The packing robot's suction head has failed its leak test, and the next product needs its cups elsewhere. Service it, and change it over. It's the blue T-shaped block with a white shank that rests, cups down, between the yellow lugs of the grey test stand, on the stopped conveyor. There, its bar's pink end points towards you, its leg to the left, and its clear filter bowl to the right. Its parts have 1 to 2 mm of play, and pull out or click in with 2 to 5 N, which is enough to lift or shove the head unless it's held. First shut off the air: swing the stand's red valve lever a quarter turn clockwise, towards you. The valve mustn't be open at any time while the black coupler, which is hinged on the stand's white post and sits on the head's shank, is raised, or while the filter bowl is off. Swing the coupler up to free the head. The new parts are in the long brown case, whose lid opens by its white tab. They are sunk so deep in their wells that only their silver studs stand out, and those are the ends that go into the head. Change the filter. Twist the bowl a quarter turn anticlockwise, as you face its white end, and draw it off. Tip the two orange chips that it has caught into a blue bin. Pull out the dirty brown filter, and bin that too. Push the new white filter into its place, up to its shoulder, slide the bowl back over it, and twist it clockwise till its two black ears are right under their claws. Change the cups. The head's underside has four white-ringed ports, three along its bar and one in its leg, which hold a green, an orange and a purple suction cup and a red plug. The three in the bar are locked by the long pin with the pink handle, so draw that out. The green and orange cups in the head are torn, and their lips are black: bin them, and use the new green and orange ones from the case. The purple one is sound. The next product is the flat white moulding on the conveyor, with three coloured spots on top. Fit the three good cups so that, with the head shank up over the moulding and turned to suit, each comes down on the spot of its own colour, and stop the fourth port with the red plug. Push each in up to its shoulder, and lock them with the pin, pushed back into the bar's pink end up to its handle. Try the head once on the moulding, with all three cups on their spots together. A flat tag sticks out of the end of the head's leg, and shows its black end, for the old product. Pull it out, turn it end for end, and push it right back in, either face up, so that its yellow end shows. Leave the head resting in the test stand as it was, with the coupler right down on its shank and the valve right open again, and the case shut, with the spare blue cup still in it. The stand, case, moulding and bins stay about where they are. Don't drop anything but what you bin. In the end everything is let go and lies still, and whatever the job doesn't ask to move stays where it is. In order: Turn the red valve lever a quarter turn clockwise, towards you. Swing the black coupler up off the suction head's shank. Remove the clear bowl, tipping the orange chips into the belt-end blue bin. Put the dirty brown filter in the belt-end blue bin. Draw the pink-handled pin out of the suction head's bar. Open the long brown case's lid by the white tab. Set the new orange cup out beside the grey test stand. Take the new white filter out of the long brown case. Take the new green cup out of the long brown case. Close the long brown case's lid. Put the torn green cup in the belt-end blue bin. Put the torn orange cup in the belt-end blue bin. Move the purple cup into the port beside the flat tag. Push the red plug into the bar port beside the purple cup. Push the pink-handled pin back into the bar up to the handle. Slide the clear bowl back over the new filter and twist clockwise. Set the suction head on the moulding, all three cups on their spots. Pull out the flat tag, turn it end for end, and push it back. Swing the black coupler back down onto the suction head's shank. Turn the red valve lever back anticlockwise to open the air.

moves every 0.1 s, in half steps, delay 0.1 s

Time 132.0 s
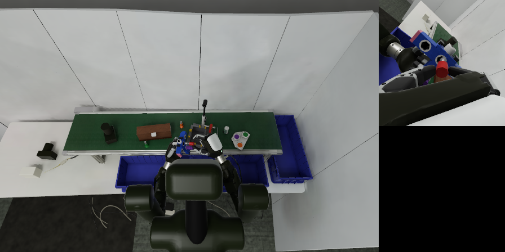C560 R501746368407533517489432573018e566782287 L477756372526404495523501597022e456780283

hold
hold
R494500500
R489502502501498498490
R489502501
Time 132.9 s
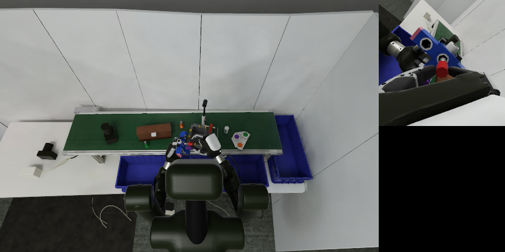C560 R499748369408534516488433574018e564782287 L477756372526404495523501597022e456780283

R485500501
R489500502
R489498502
R487500502
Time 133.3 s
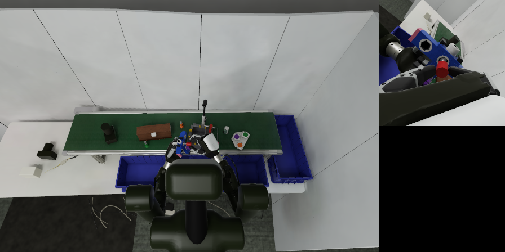C560 R497749369408535516488434574018e562782287 L477756372526404495523501597022e456780283

R485500501
R485500501
R484502503
R486502504
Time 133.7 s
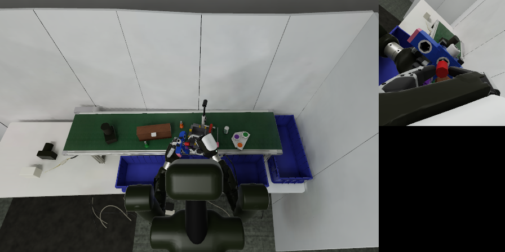C560 R495749370408534516488433574018e560782287 L477756372526404495523501597022e456780283

R486502504
R486502504
R489502502
R487502502
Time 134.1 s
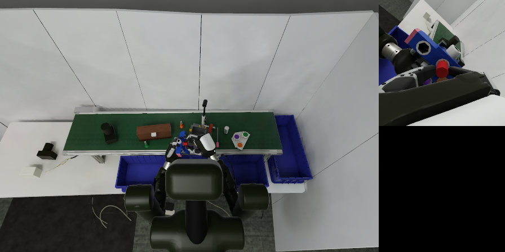C560 R493750370407534516488433574018e559782288 L477756372526404495523501597022e456780283

R482502502
R482504502 L503498499
R500500500 L505498498
R500500500 L510498497
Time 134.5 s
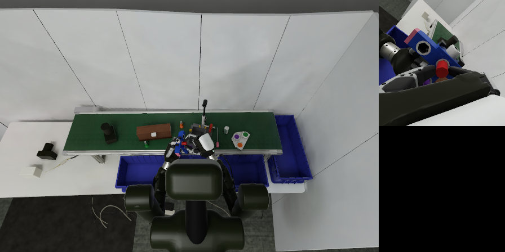C560 R492750371407534517489433573018e557782288 L475756372526403496521502598022e455780283

L510498497
L508498496
L508498496
L505498498
R500500500 L505498498
R503498499 L505496498
R503498499500500500522 L505498498
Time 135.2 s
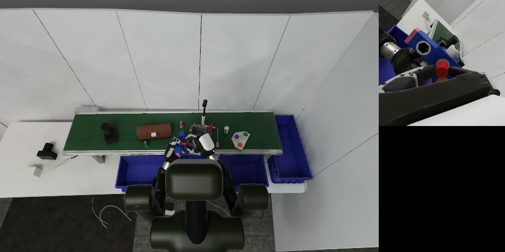C560 R492750371408534517489433573018e558782288 L476756372526403496522502598022e455780283

R500498500500500500522 L505498498e489500501
R498500499499500502511 L503498499e489500501
R498500499499500502505 L492500504
L490502503
